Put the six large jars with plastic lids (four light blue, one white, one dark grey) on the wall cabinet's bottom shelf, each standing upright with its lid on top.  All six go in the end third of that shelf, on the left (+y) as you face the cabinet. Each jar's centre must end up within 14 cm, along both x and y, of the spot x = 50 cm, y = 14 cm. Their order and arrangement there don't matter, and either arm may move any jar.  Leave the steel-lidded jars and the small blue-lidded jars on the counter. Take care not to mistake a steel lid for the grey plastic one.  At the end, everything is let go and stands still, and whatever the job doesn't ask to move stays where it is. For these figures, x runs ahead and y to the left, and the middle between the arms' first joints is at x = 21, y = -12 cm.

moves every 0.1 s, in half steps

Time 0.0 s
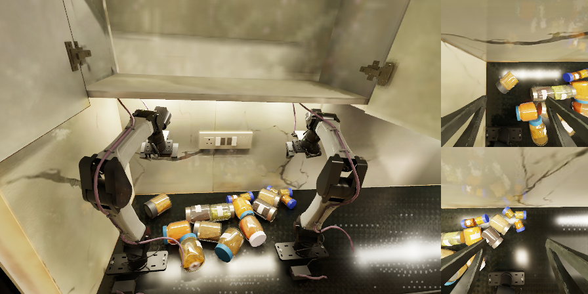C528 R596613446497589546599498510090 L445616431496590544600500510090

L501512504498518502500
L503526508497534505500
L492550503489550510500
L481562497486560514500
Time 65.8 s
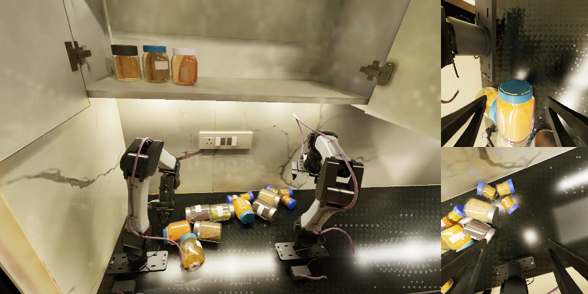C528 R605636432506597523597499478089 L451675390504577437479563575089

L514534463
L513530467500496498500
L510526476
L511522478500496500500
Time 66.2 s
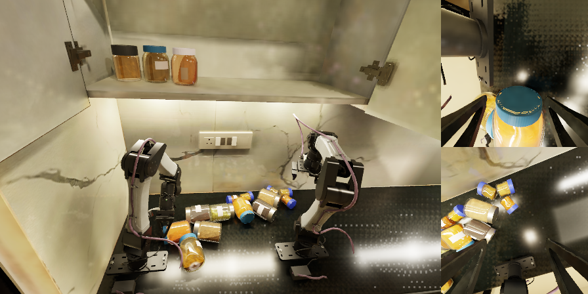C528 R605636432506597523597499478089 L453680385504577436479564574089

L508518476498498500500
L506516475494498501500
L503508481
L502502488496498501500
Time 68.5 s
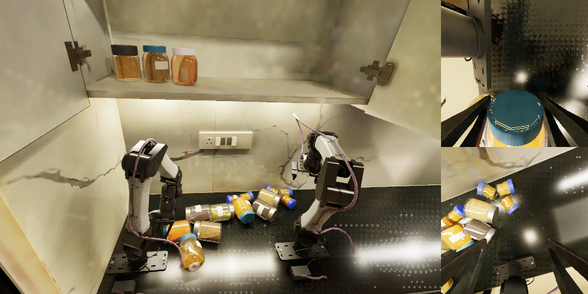C528 R605636432506597523597499478089 L452681383502577436479563575077

L488440488487502496490
L488440490489502494490
L489440492489502494490
L488440490487502494490
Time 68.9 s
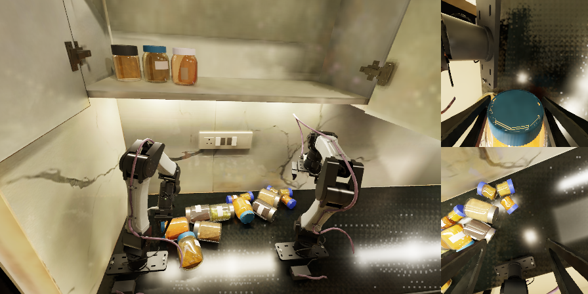C528 R605636432506597523597499478089 L451677384502576435478564574077

L486432488487506492490
L482426487485506492490
L479408495495512485490
L478394502504518477490
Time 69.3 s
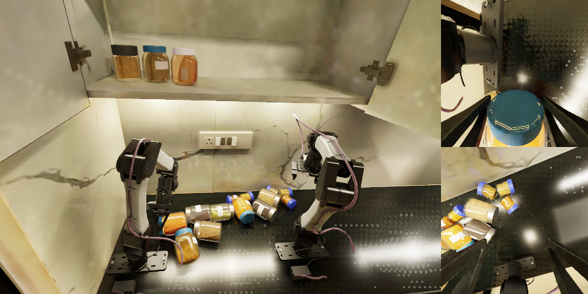C528 R605636432506597523597499478089 L448672388501578438481561577077

L484368511533528466490
L489344510552536459490
L501330494564542455490
L511334478568544456490
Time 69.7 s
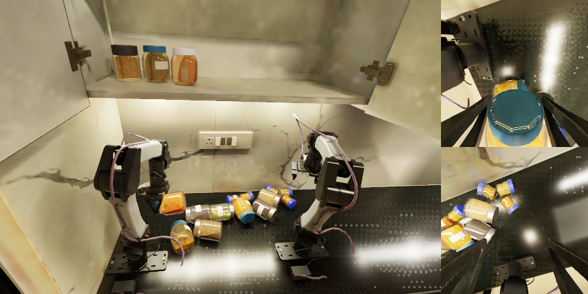C528 R605636432506597523597499478089 L446652398509596475502525597077

L515352469569546462490
L519362470574546468490
L522358474583546472490
L527352479591544475490
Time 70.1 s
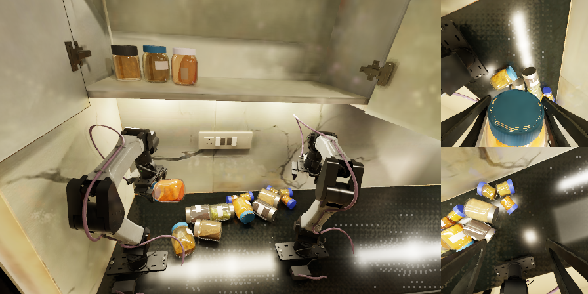C528 R605636432506597523597499478089 L448631396521597514522481596077

L531336489602544481490
L536324498613542484490
L538308498620540489490
L541290501626538492490
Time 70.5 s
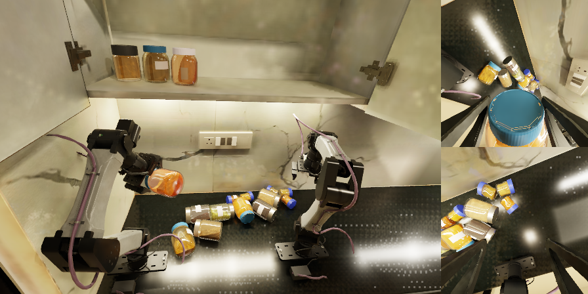C528 R605636432506597523597499478089 L451609389531580552533440572077

L542268497632536499490
L543248491636534504490
L537228480641528509490
L536212470642522513490
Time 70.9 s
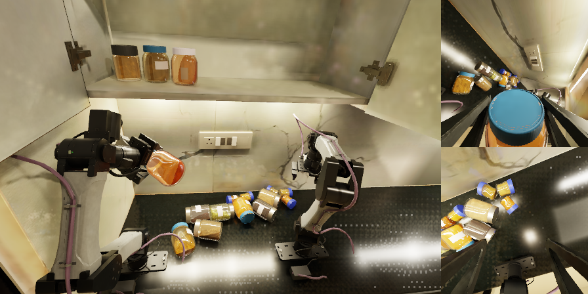C528 R605636432506597523597499478089 L455582384539547579541414531077

L527204469641514520490
L521198470637510522490
L507192468636500528490
L491188471635490531490
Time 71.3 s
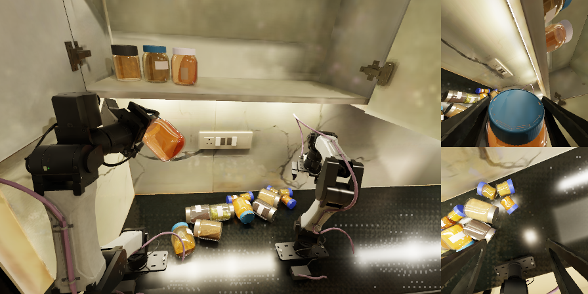C528 R605636432506597523597499478089 L458548378540506592548413485077

L474186478635478531490
L463186474637470532490
L440194492633452533490
L424204504631440533490
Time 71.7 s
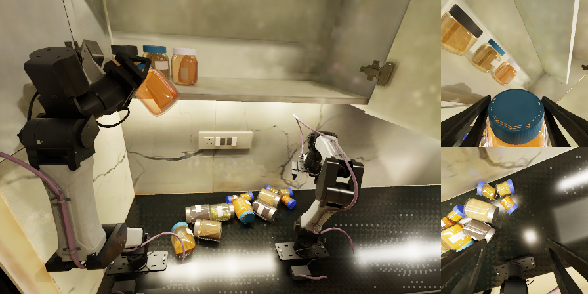C528 R605636432506597523597499478089 L453514382533471590562435456077

L404232532619420531490
L392258548610406527490
L391300530591396522490
L398330496578394516490
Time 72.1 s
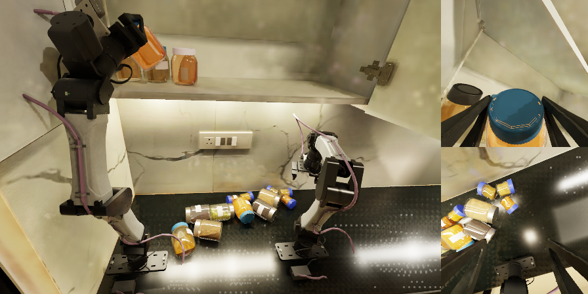C528 R605636432506597523597499478089 L441491404509450586586461468077

L408364444559398515490
L404390406542396509490
L363430403518384501490
L343464418497382492490
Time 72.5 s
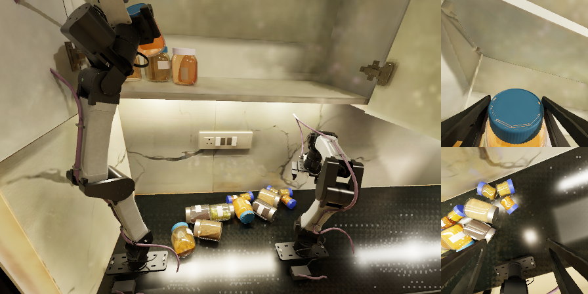C528 R605636432506597523597499478089 L443483407493444582598482496077

L344504438476392488490
L348530450465402483490
L377542467465418483490
L413546486469432487490
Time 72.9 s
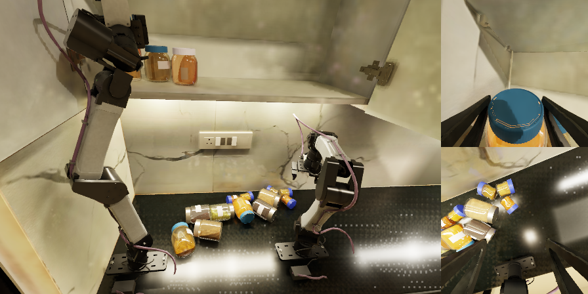C528 R605636432506597523597499478089 L429490407457462582589493544077

L442536493480450489490
L461526496488462490490
L473514496498476490490
L479506493504484489490
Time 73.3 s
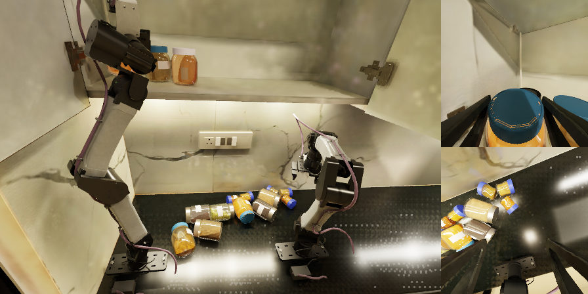C528 R605636432506597523597499478089 L427499412441475577579504561077

L473506486504492489490
L468510479504496489490
L459510470506496487490
L459510470508496487490
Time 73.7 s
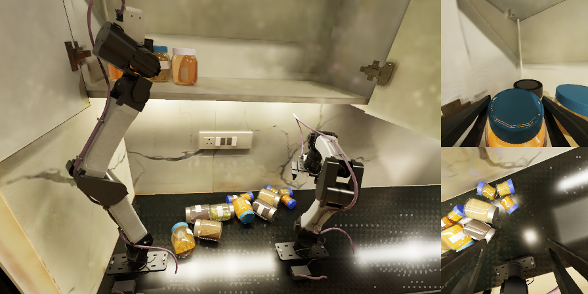C528 R605636432506597523597499478089 L426505413438482576576510564077

L465506473510496484490
L475504482510496486490
L484498486512496486490
L486496488512496484490
